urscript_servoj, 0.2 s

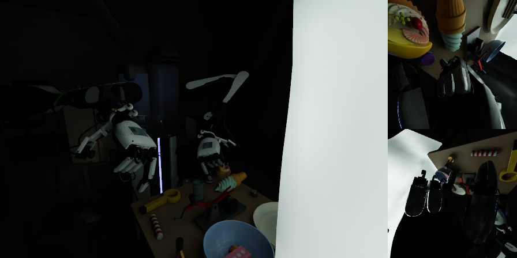R joints 4 -30 38 -27 -36 -52, 399 -251 171, -9 41 -91, -98 -21 0, 52, tips 48 111 64, 49 33 70, 27 74 -2, 39 71 -18, 48 69 -36. L joints 44 -52 23 117 33 -36, 282 91 40, -16 -20 -97, 79 -61 0, 55, tips 31 -120 65, 36 -33 74, 25 -74 9, 40 -72 -4, 57 -69 -15. Camera 821 -345 411, -81 53 -25, 55 84 0
servoj([0.0617, -0.5221, 0.6669, -0.4688, -0.6243, -0.9048]) # right
rq_move(114) # right
set_thumb([0.048, 0.111, 0.064]) # right
set_index([0.049, 0.033, 0.070]) # right
set_middle([0.027, 0.074, -0.002]) # right
set_ring([0.039, 0.071, -0.018]) # right
set_little([0.048, 0.069, -0.036]) # right
servoj([0.7607, -0.9008, 0.4023, 2.0461, 0.5739, -0.6332]) # left
rq_move(115) # left
set_thumb([0.031, -0.120, 0.065]) # left
set_index([0.036, -0.033, 0.074]) # left
set_middle([0.025, -0.074, 0.009]) # left
set_ring([0.040, -0.072, -0.004]) # left
set_little([0.057, -0.069, -0.015]) # left

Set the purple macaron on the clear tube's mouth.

rq_move(100) # right
set_thumb([0.048, 0.110, 0.064]) # right
set_index([0.050, 0.034, 0.070]) # right
servoj([0.7979, -0.9453, 0.4247, 2.0889, 0.6008, -0.6646]) # left
rq_move(99) # left
set_thumb([0.031, -0.119, 0.065]) # left
set_index([0.036, -0.034, 0.074]) # left
